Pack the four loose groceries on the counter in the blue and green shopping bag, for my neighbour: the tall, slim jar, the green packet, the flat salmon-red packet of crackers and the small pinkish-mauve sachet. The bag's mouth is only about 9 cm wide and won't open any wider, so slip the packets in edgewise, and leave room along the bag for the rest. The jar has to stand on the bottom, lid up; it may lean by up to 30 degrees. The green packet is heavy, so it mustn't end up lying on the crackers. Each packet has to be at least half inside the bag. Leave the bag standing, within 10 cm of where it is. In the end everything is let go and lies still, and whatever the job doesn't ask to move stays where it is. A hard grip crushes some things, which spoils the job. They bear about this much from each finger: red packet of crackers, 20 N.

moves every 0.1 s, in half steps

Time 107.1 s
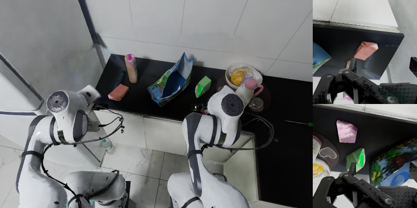C558 R553695366501587549400501500088e534654216 L420698369501588547400500503087e424654219

L502508514498502500500
L504518526496506501500
L509530547492510501500
L511536559490510502500
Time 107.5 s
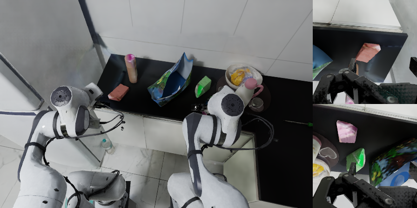C558 R553695366501587549400501500088e534654216 L421702373502590544400499507087e423649225

L512536563490510504500
L510536561492512503500
L509536557492512503500
L509536557490510502500
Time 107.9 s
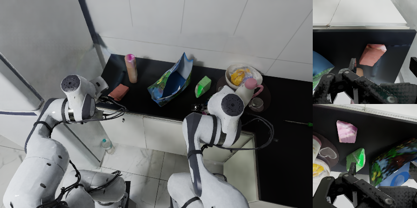C558 R553695366501587549400501500088e534654216 L423711387503593537401497516087e421636244

L512536561490510502500
L512536563492512501500
L511536559492512503500
L511536559490512504500
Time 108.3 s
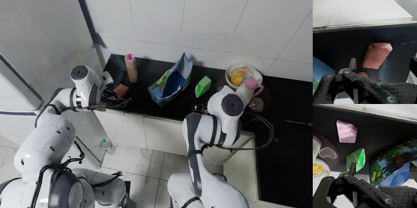C558 R553695366501587549400501500088e534654216 L426719399504595531403496524087e421629263

L512536561490510502500
L512538561490510502500
L511538559492512501500
L511536559492512501500
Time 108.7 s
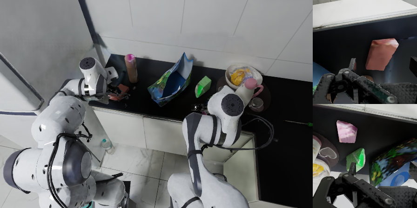C558 R553695366501587549400501500088e534654216 L428726410504597525405496531087e424627280

L509536559490512502500
L511536559490510504500
L514536561490510502500
L511538559490512502500
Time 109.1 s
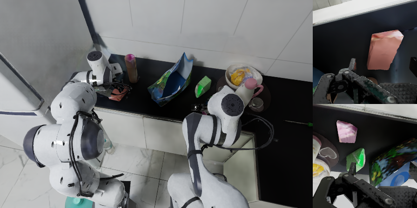C558 R553695366501587549400501500088e534654216 L430735423504598517408497540087e430629300

L509538559490512502500
L511536559490510504500
L513536559490510502500
L513536559490512502500
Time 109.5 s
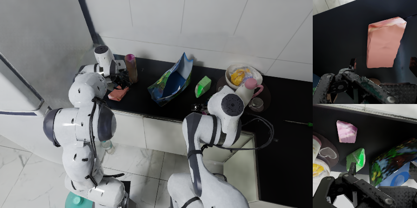C558 R553695366501587549400501500088e534654216 L432743435503599510412498547087e436635316

L508520535494506501500
L505518530494504501500
L506516527494508501500
L506526540494508501500
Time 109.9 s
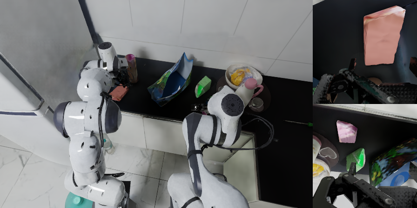C558 R553695366501587549400501500088e534654216 L433747442502600506414498552087e438640325

L506518525
L504508515496502501500
L504506514496504501500
L505514519496504501500
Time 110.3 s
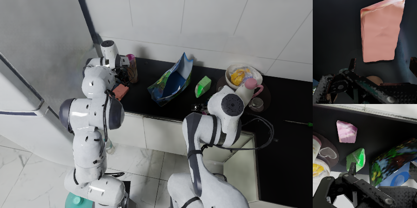C558 R553695366501587549400501500088e534654216 L434749445501600504415499553087e439643329

L502516516
L502508512498502498500
L504506512496504501500
L504510514
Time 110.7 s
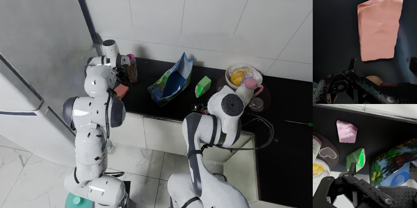C558 R553695366501587549400501500088e534654216 L434751448501600503416500555087e439646333

L504510514
L501504508
hold
hold
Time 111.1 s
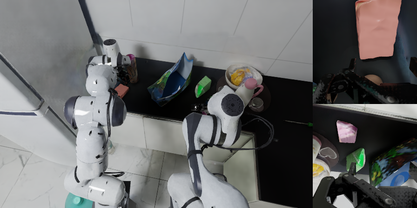C558 R553695366501587549400501500088e534654216 L435752450501600502417499555087e440648335

L502504500
hold
hold
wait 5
L500512498
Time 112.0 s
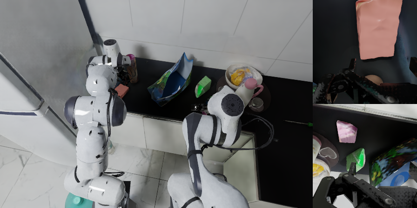C558 R553695366501587549400501500088e534654216 L435752450501600502417500555087e440648335

L502524498
L502544498
L502548500
L502534500
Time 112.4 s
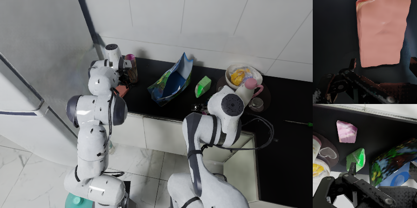C558 R553695366501587549400501500088e534654216 L435761449500600501417500555087e440650337

L502522502
L502520500
L500526500
L500524502
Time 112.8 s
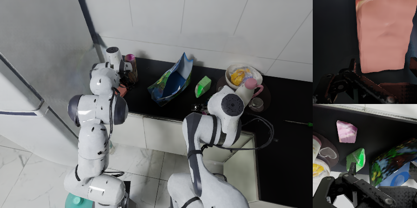C558 R553695366501587549400501500088e534654216 L435765449501600501417500555087e441652339

L500514502
L500512500
L500514500
L500516500
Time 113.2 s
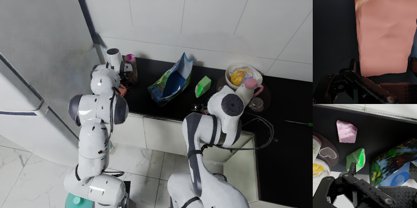C558 R553695366501587549400501500088e534654216 L435768449501600501417500555087e441653340

L500514502
L500508502
hold
hold
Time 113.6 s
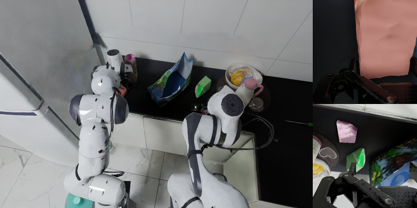C558 R553695366501587549400501500088e534654216 L435770450501600502417500555087e441654340

hold
hold
L500500498498500498483
L500500498498500500483
L500498500500500500486
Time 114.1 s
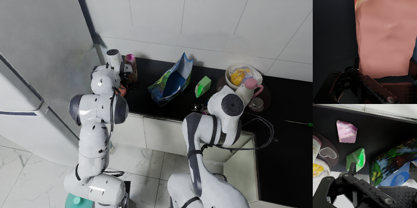C558 R553695366501587549400501500088e534654216 L435770449501600501417501555075e441654340

L500500502500500500495
hold
hold
L500502498500500500505
L500502498500500500505
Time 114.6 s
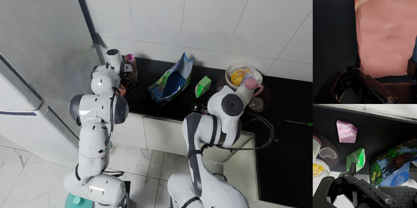C558 R553695366501587549400501500088e534654216 L435770449501600501417500555074e441654340

L500502498500500500505
L500496502
L500496502
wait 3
L500500500500500500493
L500500500500500500493
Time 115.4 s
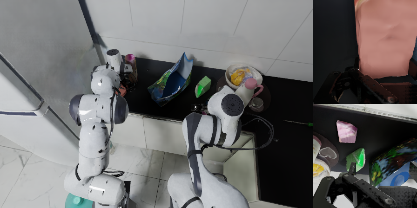C558 R553695366501587549400501500088e534654216 L435769450501600501417500555073e441654340

L500500498500500500495
hold
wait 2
L500502498500500500506
L500502498500500500506
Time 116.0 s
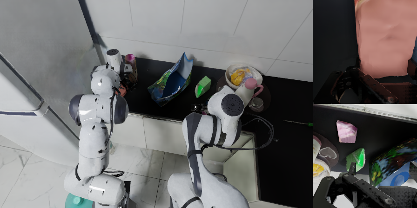C558 R553695366501587549400501500088e534654216 L435769450501600501417500555072e441653340

hold
L501496504
L501496504
hold
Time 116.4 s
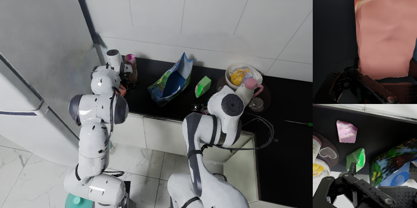C558 R553695366501587549400501500088e534654216 L435770449501600502417500555077e441653340

hold
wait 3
L500500500498500500493
L500500500498500500493
L500502500500500500495
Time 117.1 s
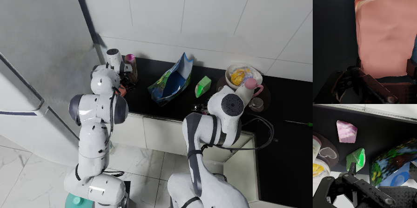C558 R553695366501587549400501500088e534654216 L435769449501600501417501555070e440653340

L500504500
L500504500
L500504498
L500504498
L500504498
L500504498
L500504498
L500486498
L500468498
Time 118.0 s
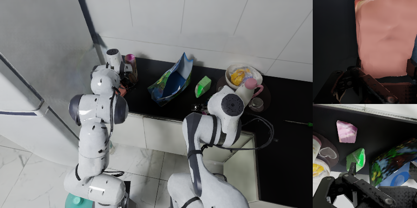C558 R553695366501587549400501500088e534654216 L435768450501600501417500555070e441652339

L515434492505508503500
L526412486509516507500
L551412478513524506500
L561422474515530504500
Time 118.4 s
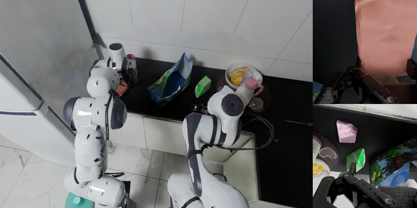C558 R553695366501587549400501500088e534654216 L443752447499600509426493567070e441644330

L563438476515532504500
L559444479513530504500
L554454483510528502500
L552458486509528503500
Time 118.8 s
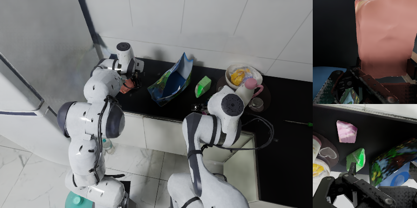C558 R553695366501587549400501500088e534654216 L456741444500598518443485581070e441638320

L552460486509530503500
L554460485509530503500
L556462485506530501500
L554464485506530501500
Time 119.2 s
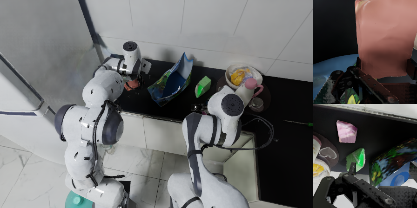C558 R553695366501587549400501500088e534654216 L468733441503597523463480591070e442635315

L557464487506530501500
L559464487506532501500
L559464487504532501500
L559466487504532501500
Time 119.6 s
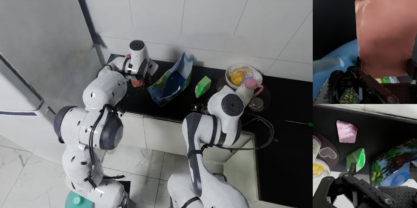C558 R553695366501587549400501500088e534654216 L481726439507596526486476596070e442634312

L559466487504532501500
L561466488504532499500
L561466488502534500500
L561466488502534500500
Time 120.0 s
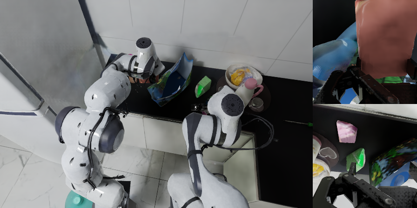C558 R553695366501587549400501500088e534654216 L494720436513596526511473596070e443633311

L563468488502534498500
L563472490500534498500
L563472490500534498500
L564472492500534498500
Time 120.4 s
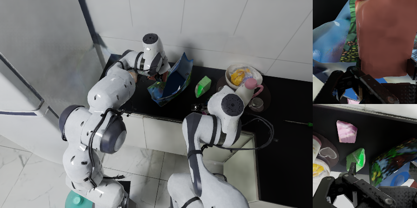C558 R553695366501587549400501500088e534654216 L507714434520595523535471589070e445634312

L565472490499536496500
L563472490499536496500
L566472492499536494500
L565474490497536494500
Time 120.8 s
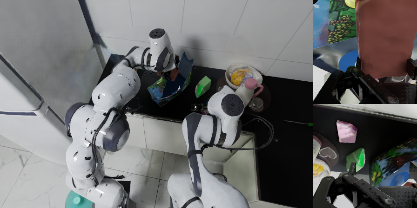C558 R553695366501587549400501500088e534654216 L519710432527595517554470579070e448636314

L566476492495536493500
L566476492495536493500
L538482496497522494500
L532486497497518494500
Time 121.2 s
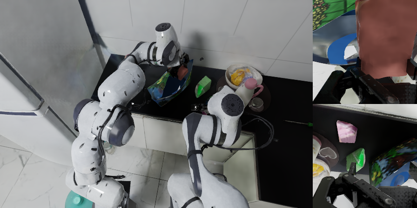C558 R553695366501587549400501500088e534654216 L532706430534594507570469564070e451640321

L535486492497522494500
L545484493495522493500
L524488498497512496500
L516490498497510496500
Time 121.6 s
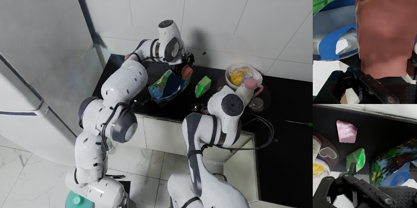C558 R553695366501587549400501500088e534654216 L538705429538593501577468556070e453643325

L517490495497512496500
L524490496497512494500
L516492499497510496500
L514490496497510496500
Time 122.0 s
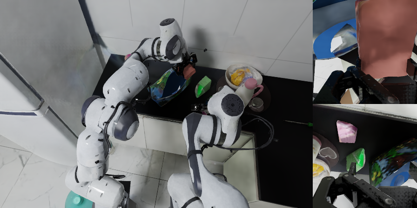C558 R553695366501587549400501500088e534654216 L541704429540592497580467551070e454645327

L515490496497508496500
L516492498497508496500
L514492498500508498500
L508492499
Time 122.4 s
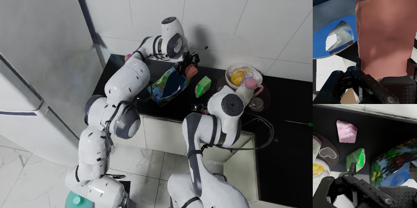C558 R553695366501587549400501500088e534654216 L545703428541591494582466546070e455647329

L502494498
hold
L500496498
L500496498
L500496498
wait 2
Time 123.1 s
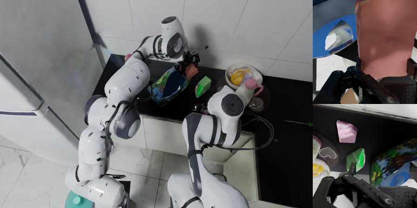C558 R553695366501587549400501500088e534654216 L545703428541591494582466546070e455648330

hold
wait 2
L494514501491500495500
L486528502485498492500
L475546510476496488500
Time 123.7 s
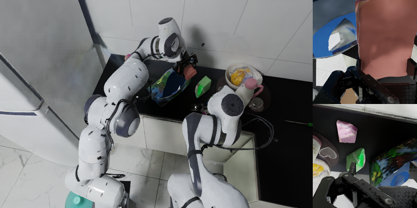C558 R553695366501587549400501500088e534654216 L542707428544589487580467550070e454649332

L473552510474496486500
L471550511476494488500
L470546517479490493500
L472538517484488499500
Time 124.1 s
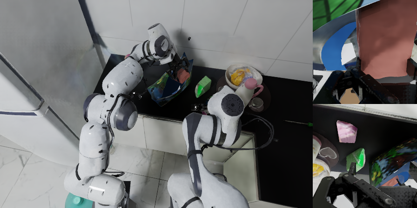C558 R553695366501587549400501500088e534654216 L535717431551583476575472560070e451654338

L477536520486486502500
L483538521493486507500
L491542520496486511500
L499542518503488520500
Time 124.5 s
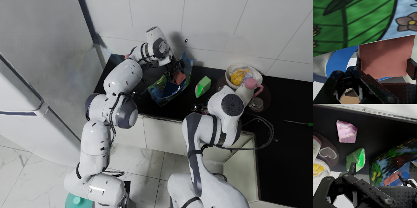C558 R553695366501587549400501500088e534654216 L531726435548585476570480568070e452658341

L504540515510494527500
L508534513515498528500
L508532511515500528500
L500536514516500526500
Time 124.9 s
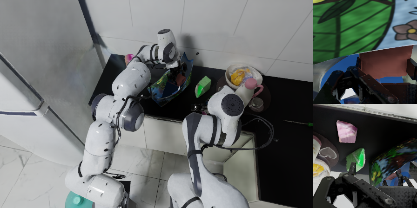C558 R553695366501587549400501500088e534654216 L533733437530594485573487567070e458659340

L502536514518502525500
L500538510516502522500
L495540509514502522500
L492542511513500520500
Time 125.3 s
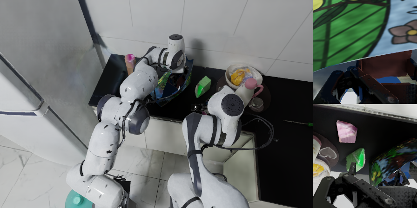C558 R553695366501587549400501500088e534654216 L532741438513599496576493565070e463661338

L493542509513498520500
L488546504510498523500
L480550503508496523500
L474548500505496521500
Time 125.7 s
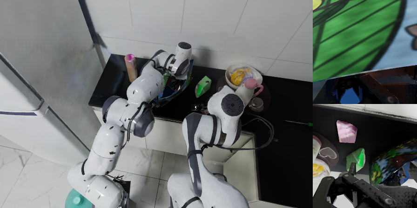C558 R553695366501587549400501500088e534654216 L529750439497600502575501566070e467662337

L469540495505498517500
L468528489506498513500
L471522484506496509500
L482510489505498503500
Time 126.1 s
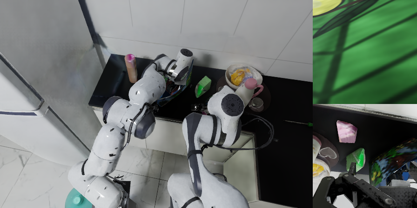C558 R553695366501587549400501500088e534654216 L523756436489599504574505567070e468660335

L482508491504498501500
L480510491505496503500
L480512487505496503500
L493506493
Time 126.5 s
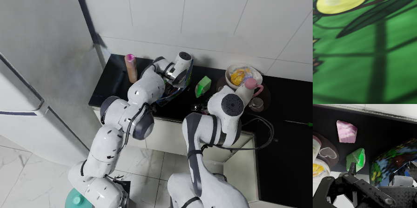C558 R553695366501587549400501500088e534654216 L520758434487599507572505569070e467657333

L491504495504498501500
L489504496505496503500
L489506492505496503500
L489506492504496501500
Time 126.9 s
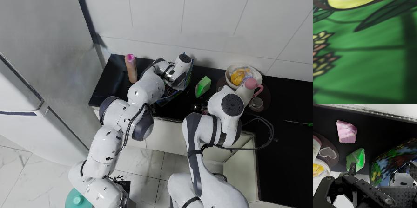C558 R553695366501587549400501500088e534654216 L518759433485599509571504571070e467655332

L487506494506498501500
L491504495
L497502496
hold
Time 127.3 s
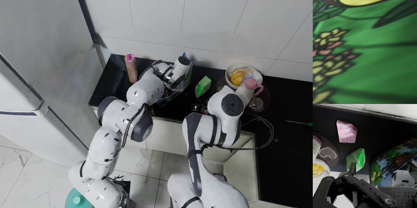C558 R553695366501587549400501500088e534654216 L517759432485598511570503571070e466654330

hold
hold
hold
hold
L500500500500498500512
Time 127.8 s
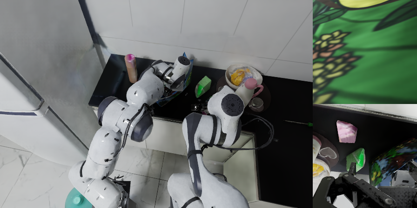C558 R553695366501587549400501500088e534654216 L517759432485598511570503571071e466654330

L500500500500498500512
L500500500500500500510
hold
L504486499498494502500
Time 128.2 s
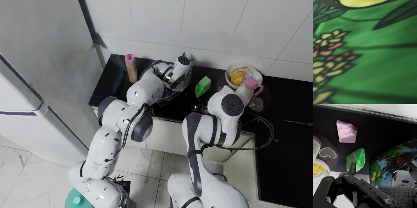C558 R553695366501587549400501500088e534654216 L517759433485598511569503572082e466654330

L508472499497486505500
L514450500497480507500
L516442501497478507500
L514438502501478504500
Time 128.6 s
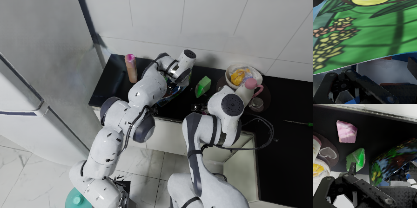C558 R553695366501587549400501500088e534654216 L519748432479598507558506581082e468655330

L512436500502480502500
L508436499506482499500
L504432497510484496500
L499456496508490497500
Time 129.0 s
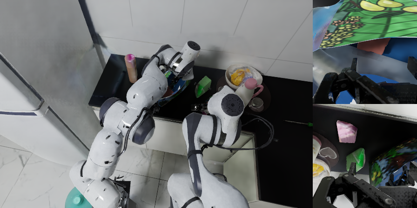C558 R553695366501587549400501500088e534654216 L521736433480597510549502587082e468653328

L493458497509492494500
L492450501515488492500
L492448499513490492500
R505510507496500501500 L481452497513490490500
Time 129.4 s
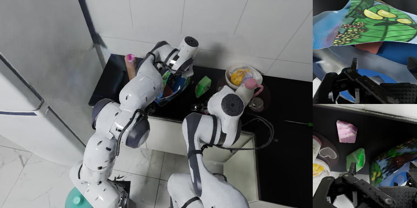C558 R553695366500587549400501500088e534654217 L519724433484597517541490591082e463645322

R509520517494502501500 L477456510516486485500
R511518519494502501500 L475458506514490488500
R516524526492502499500 L466460505510486486500
R521538531486502500500 L460468516511480482500
